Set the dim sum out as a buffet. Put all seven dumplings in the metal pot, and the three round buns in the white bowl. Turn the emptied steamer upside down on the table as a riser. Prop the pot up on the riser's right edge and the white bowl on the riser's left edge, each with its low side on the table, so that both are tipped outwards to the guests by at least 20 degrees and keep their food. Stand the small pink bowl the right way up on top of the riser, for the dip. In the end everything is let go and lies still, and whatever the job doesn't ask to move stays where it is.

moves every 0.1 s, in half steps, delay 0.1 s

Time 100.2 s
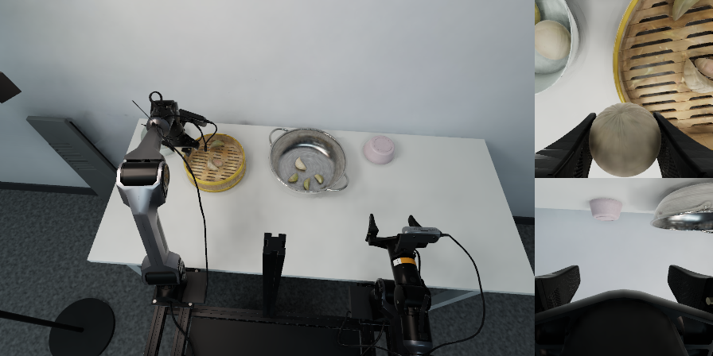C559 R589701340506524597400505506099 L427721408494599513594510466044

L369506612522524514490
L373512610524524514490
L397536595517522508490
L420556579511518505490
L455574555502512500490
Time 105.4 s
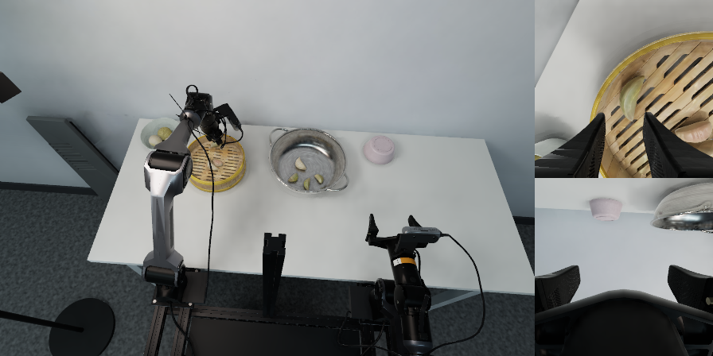C559 R589701340506524597400505506099 L454726427500597525552521417031

L496502498
hold
hold
L498498502
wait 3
L500512502
L498524502
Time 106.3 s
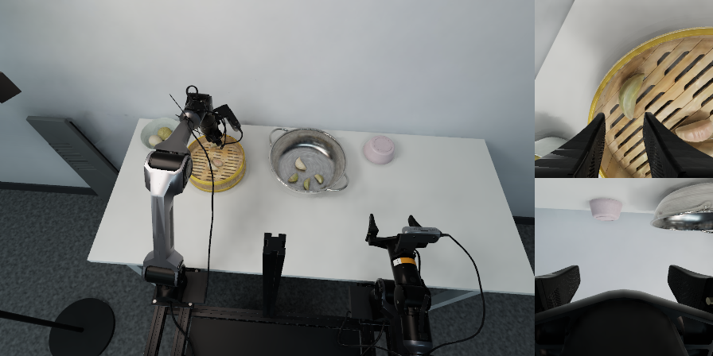C559 R589701340506524597400505506099 L453727427500597524552521417031

L498544502
L498558502498500502500
L498560504
L500554504
L502540504
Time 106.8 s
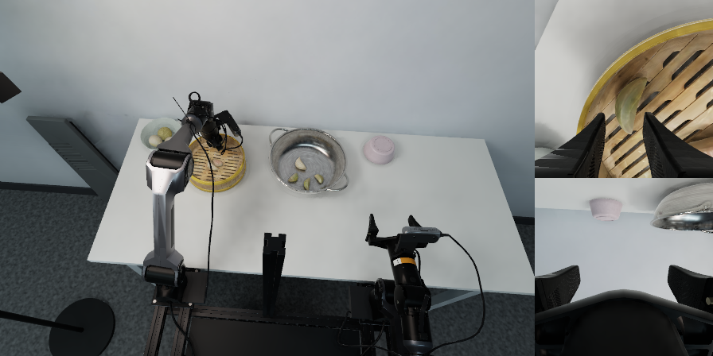C559 R589701340506524597400505506099 L453735428499597524552521418031

L504530502
L504518502
L504510500
L504506498500502500480
L504504498500502500480
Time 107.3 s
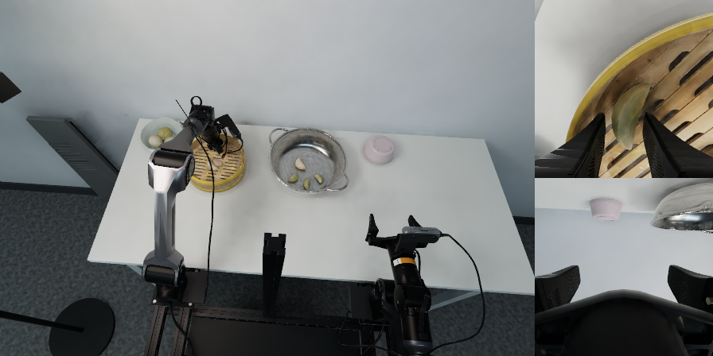C559 R589701340506524597400505506099 L452740428499597524552521418027

L504504498500502500489
L504502498500502500490
L504502498500502500490
L504480500
L504458500504502500490
L504428496
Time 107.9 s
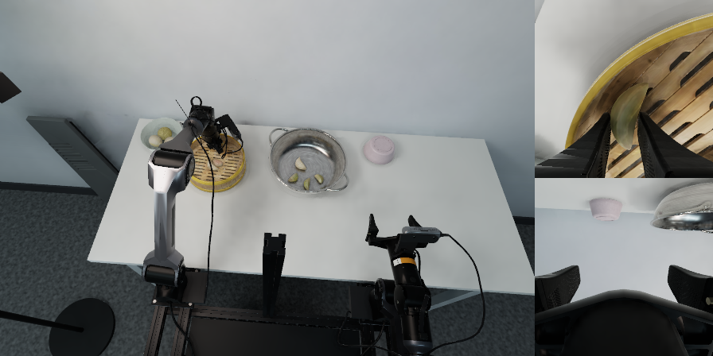C559 R589701340506524597400505506099 L452740428499597525552522418022

L503400494
L503408492500500500490
L503428490
L501458494
L502476498
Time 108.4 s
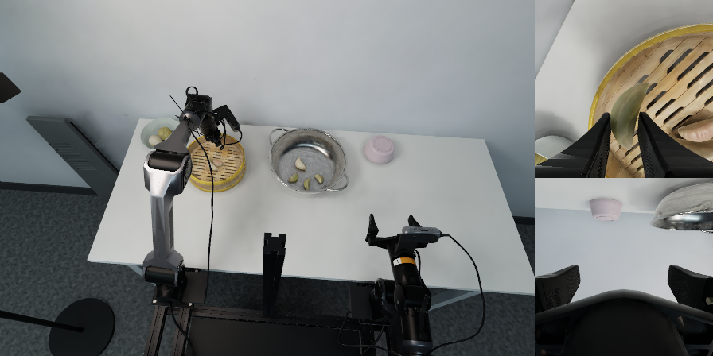C559 R589701340506524597400505506099 L453727427499597524552521418022

L502482502
L502482502
L502482502
L502482502
L502484504
L500488502
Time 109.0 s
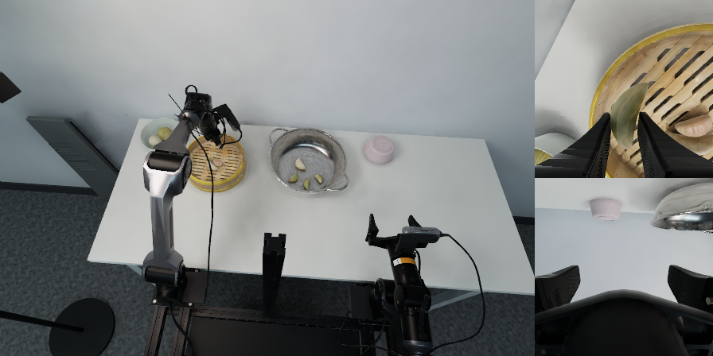C559 R589701340506524597400505506099 L453725426499597524552521418022

L500494500
hold
hold
hold
L520494498500502498490
L540490496500506498490
